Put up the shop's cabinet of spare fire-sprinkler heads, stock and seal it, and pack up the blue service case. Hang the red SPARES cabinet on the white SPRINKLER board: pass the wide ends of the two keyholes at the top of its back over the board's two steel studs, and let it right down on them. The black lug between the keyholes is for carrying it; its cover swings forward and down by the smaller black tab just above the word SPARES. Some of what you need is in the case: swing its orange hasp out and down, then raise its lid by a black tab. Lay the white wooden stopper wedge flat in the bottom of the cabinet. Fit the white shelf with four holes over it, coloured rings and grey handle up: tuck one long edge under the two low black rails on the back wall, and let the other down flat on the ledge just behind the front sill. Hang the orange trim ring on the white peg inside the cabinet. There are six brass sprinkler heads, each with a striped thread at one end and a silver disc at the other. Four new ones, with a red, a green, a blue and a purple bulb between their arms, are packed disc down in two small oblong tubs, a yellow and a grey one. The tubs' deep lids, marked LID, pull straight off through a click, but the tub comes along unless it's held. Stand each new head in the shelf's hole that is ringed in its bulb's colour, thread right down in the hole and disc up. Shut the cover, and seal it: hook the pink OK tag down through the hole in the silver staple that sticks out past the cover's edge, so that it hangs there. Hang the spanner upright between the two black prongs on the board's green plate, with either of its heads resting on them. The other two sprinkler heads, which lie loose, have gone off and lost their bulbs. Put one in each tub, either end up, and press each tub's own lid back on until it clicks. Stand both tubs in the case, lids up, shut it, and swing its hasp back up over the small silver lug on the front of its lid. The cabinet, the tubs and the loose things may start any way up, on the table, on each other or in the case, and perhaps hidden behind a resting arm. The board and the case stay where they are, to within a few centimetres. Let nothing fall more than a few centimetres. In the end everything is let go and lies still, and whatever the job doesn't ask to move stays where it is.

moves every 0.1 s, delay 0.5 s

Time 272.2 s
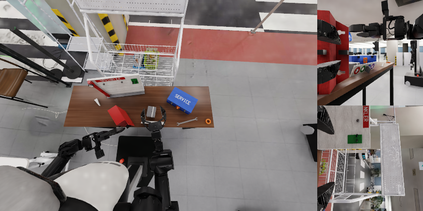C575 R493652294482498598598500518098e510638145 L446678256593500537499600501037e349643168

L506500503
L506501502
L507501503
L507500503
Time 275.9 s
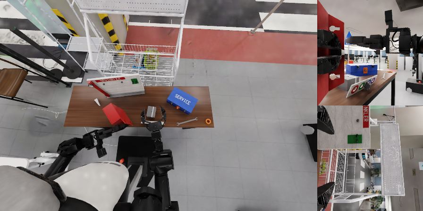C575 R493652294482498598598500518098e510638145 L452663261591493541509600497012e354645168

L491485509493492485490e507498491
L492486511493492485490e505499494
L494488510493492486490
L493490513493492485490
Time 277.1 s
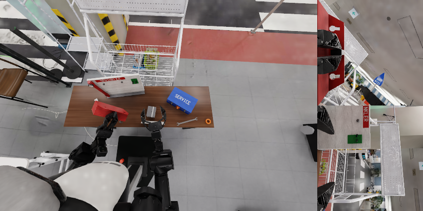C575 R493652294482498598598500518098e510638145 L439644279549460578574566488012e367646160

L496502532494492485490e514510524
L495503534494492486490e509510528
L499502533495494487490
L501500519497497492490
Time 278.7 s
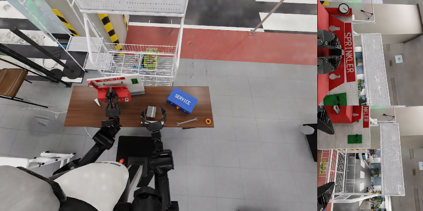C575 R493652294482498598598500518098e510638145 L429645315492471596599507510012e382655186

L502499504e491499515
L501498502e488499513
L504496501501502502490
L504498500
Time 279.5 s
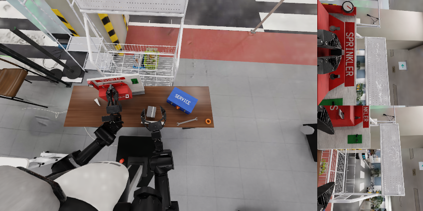C575 R493652294482498598598500518098e510638145 L428646320487475596599500514012e379655196

hold
hold
hold
L499499504
L499499507
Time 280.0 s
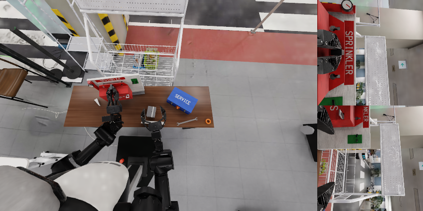C575 R493652294482498598598500518098e510638145 L429646320488475596599501513012e378655196

L498500507e489498516
L498501504e489498514
L501499502
L501501502
L499502503
L499502504
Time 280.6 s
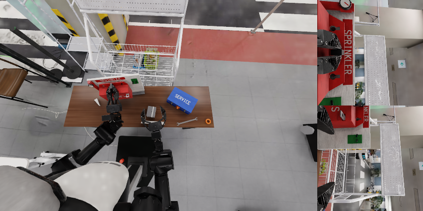C575 R493652294482498598598500518098e510638145 L428645322487475596599500513012e378655198

L499501505e491497514
L499500505e489496517
L500499505
L500500502
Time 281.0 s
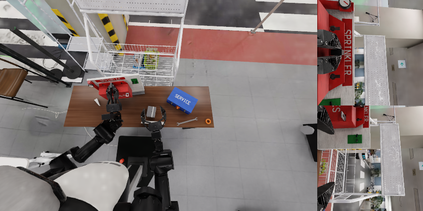C575 R493652294482498598598500518098e510638145 L429645323488474596599501513012e375654201

hold
hold
hold
L499500502
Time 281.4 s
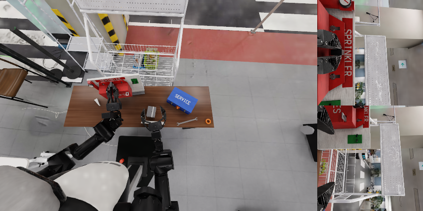C575 R493652294482498598598500518098e510638145 L428645325488475596599501513012e373654205

L499500503
L500503502
L500507501e495497509
L500507501e493497511
L500506501
L500508500
L500508500
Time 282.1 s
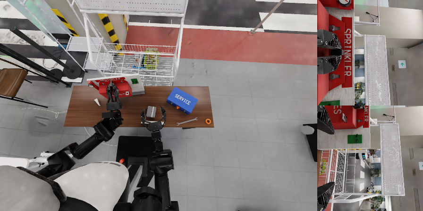C575 R493652294482498598598500518098e510638145 L428645325488474596599501513012e373653206

L500503500
Le497498505
Le497498504
hold
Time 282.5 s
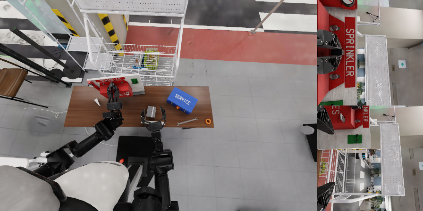C575 R493652294482498598598500518098e510638145 L428648325488474596599501513012e372653209

hold
hold
hold
hold
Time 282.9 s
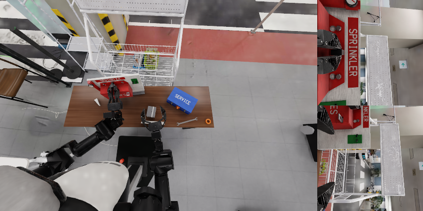C575 R493652294482498598598500518098e510638145 L428649325488474596599501513012e371652209

L500501500500500500518
L500501500500500500518
L500500500500500500515
L500502500500500500507
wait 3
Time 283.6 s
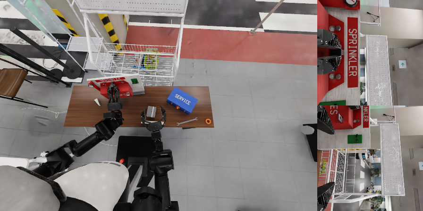C575 R493652294482498598598500518098e510638145 L428648325488474596599501513022e371652210

hold
L501502491
L502504484
L503506483
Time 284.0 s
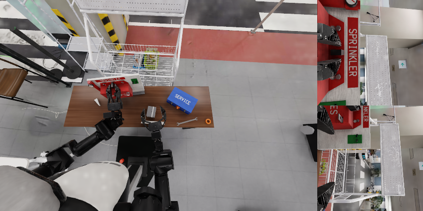C575 R493652294482498598598500518098e510638145 L428649325488474596599501513029e371652209

L501504491
L500503492
L500502491e492498501
L501503491e492498502
L502501493
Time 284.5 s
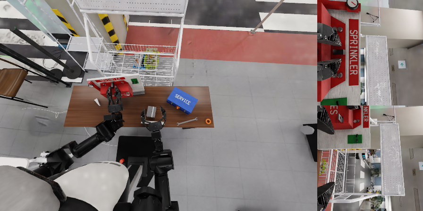C575 R493652294482498598598500518098e510638145 L429650321488474596599501513029e371653208

L501501493
L500502492
L500503492
L500502496
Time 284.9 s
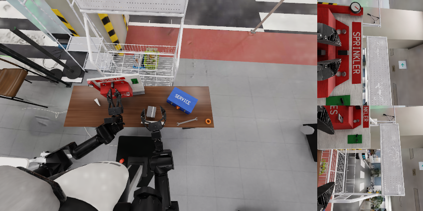C575 R493652294482498598598500518098e510638145 L429651318488474596599501513029e370653207

hold
hold
hold
L491496487499501501500
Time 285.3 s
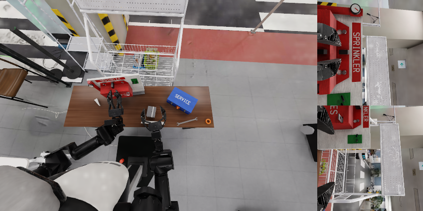C575 R493652294482498598598500518098e510638145 L430651315488474596599500513029e369652206

L483493475498502501500
L481491470497502500500
L489493481
L483495488498502500500
L472496489496503501500
L466496488496504501500
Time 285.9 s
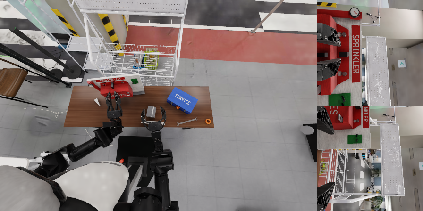C575 R493652294482498598598500518098e510638145 L427650312489475596599502512029e365652204

L480495492498503500500
L478498497498502500500e479487490
L470499500496503500500e471480489
L463499500495503502500
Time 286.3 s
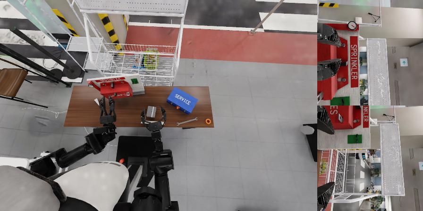C575 R493652294482498598598500518098e510638145 L418648303492479598600503508029e352648197

L477497500498503501500
L478500503498503501500
L471505505496503501500
L465503507496503501500
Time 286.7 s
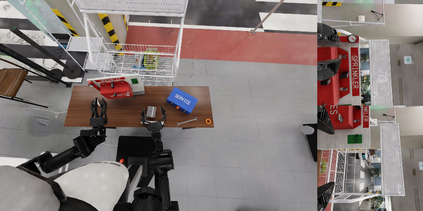C575 R493652294482498598598500518098e510638145 L406648302497484599600504504029e339641193

L478502504498503501500
L482507509498502501500
L478516516497502501500
L474516518498502502500
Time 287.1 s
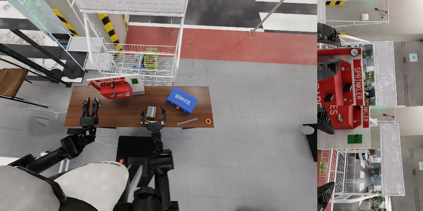C575 R493652294482498598598500518098e510638145 L395648303501489599600505499029e328631192

L482510513
L489510512499501501500
L493511513
L493511513
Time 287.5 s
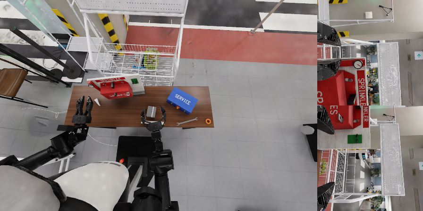C575 R493652294482498598598500518098e510638145 L386652306506494600600505494029e322624193

L495509511499500500500
L495507509
L496505507e504506498
L497505507e505506498
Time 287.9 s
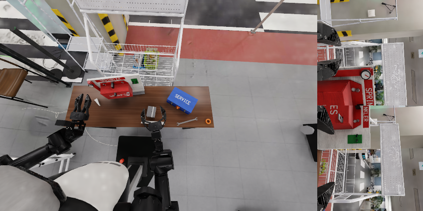C575 R493652294482498598598500518098e510638145 L381657312508496600599506492029e321623194

L496506505
L497505505
L497505506500501500500
L498503504
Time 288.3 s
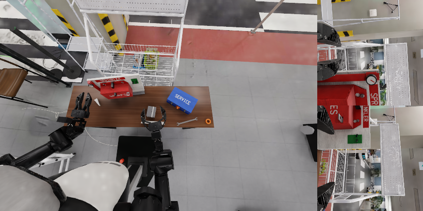C575 R493652294482498598598500518098e510638145 L379659315508496600599506492029e323625195

L499501502
hold
hold
hold
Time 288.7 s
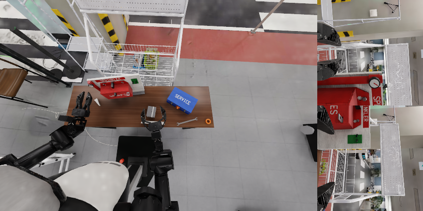C575 R493652294482498598598500518098e510638145 L378662317509497600599506491029e324627195

hold
R501500502e502501501
R503500507499499501500e506502505
R506501513497499502500e513505511
R508499519496498502500e519506517
R508495525495497503500e525507524
R507492529495496503500e530506529
R504488530494494502500e533504534
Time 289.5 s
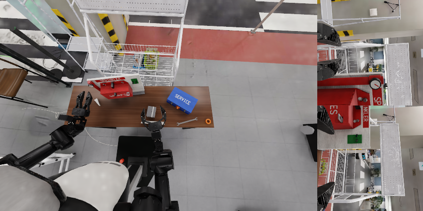C575 R493652295482499598598501518098e512638147 L378662318509497600599506491029e324627195

R502486529493492501500e535501537
R498481527493491500500e537497541
R494479522491490498500e537493543
R491475516491488496500e537488543
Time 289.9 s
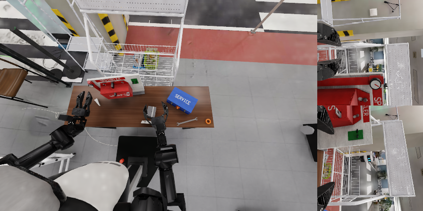C575 R496653304477507597597509522098e521640156 L378662318509497600599506491029e325627195

R490472509492488495500e536482542
R490473501492488493500e535477539
R491475492492487490500e532473537
R494476485492487488500e529471533
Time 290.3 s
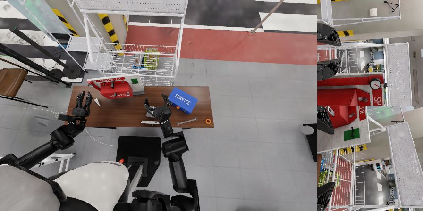C575 R494649314464521591593515533098e536639171 L378662318509497600599506491029e325627195

R497478480492488488500e525469529
R502480478493490487500e522469524
R505484477495491487500e518471518
R507486478496492488500e515474513
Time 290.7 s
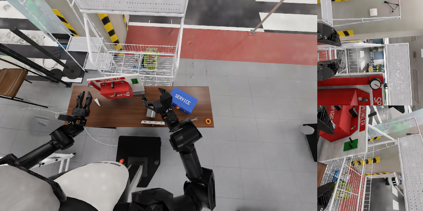C575 R489640313450537578586513549098e549630186 L378662318509497600599506491029e325627195

R507490479496494490500e511478510
R507492486498496493500e508484506
R505495492499498496500e505490503
R502498496e502496502
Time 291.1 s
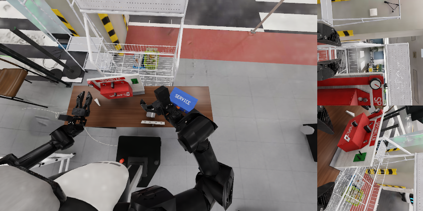C575 R488634303447555564579506561098e559619197 L378662318509497600599506491029e325627195

hold
hold
hold
hold
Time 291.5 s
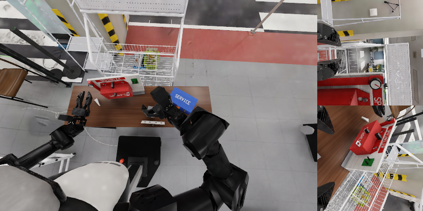C575 R490632296448563557575501566098e562612200 L378662318509497600599506491029e325627195

R482486505500502499460
R464474509500503499460
R458466513500503499460e502460548
R459466514500504499460e494465549
R466474512501504499467
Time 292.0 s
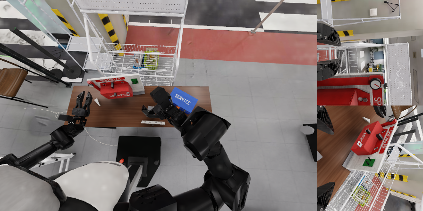C575 R490631295449564557575500566098e563609203 L378662318509497600599506491029e325627195

R466478509501503500478
R468481508500503500488
R480489505500501500495
R478497504499503500500
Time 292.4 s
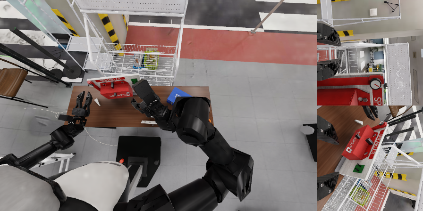C575 R475620299453566559579501561053e561602218 L378662318509497600599506491029e325627195

R470501505499507499500
R462503503499506500500
R468513501498507500500
R472524499498508499500
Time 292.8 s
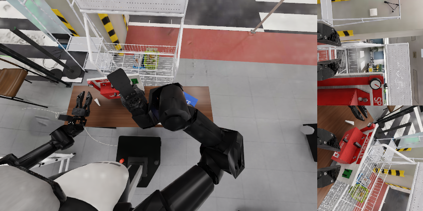C575 R463613302456565562581500558031e554598233 L378662318509497600599506491029e325627195

R473529497498508499500e482506513
R477532495497508500500e486504509
R484532497499508499500
R483535496498508499500
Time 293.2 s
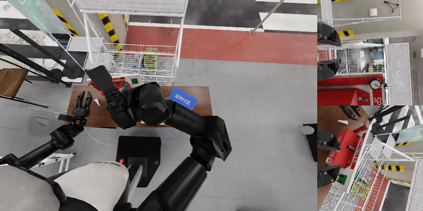C575 R452614304464566566588500548030e546599242 L378662318509497600599506491029e325627195

R488524495497504500500
R489524495498504500500e493500505
R488529499499508500500e488502506
R486533495498506498500
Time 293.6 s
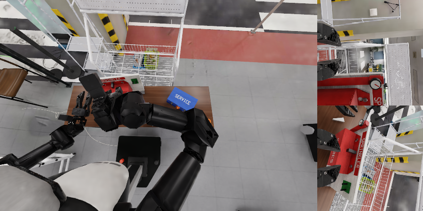C575 R443626305474567569594500535030e538603246 L378662318509497600599506491029e325627195

R490522496498504499500
R492519497498504500500
R493518499499505500500e491500505
R493519497499504499500e492496506
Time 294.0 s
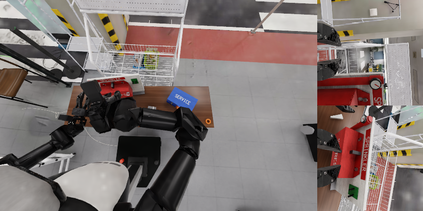C575 R439635304480568570596501527030e533607248 L378662318509497600599506491029e325627195

R495513499
R495511499500502500500
R496509500
R496509499499502499500e495493506
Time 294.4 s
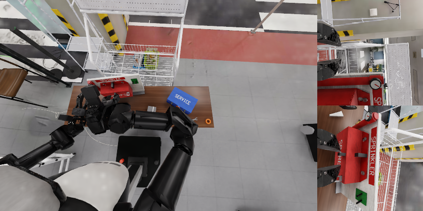C575 R435645303486570570598501519030e527611250 L378662318509497600599506491029e325627195

R497508499e495491507
R497506500500501499500
R497507500500502500500
R498505500
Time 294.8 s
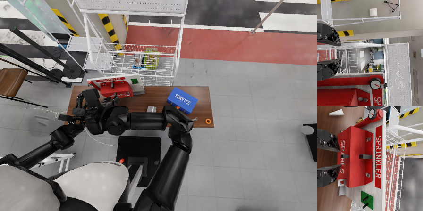C575 R433649303488570570599500516030e525610251 L378662318509497600599506491029e325627195

R499502500
hold
hold
hold
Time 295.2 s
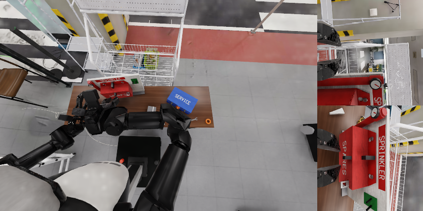C575 R432652302491571570599500513030e523608253 L378662318509497600599506491029e325627195

hold
R499511511
R498521522
R500518517
R500514510
R498512510e497495503
R500509506499500500477e498494503
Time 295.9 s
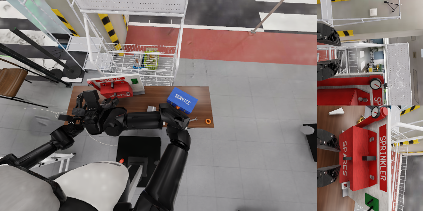C575 R431653304491570571599500513030e522608253 L378662318509497600599506491029e325627195

R500502502500500500477
R499500500500500500483
R499501499500500500495
hold
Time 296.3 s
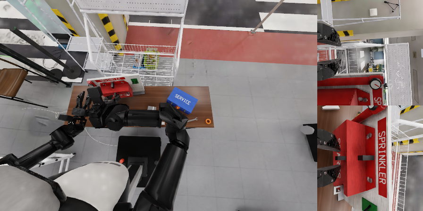C575 R431660310491571570599500513030e521608254 L378662318509497600599506491029e325627195

hold
hold
R502504486507500501500
R504507472514500502500
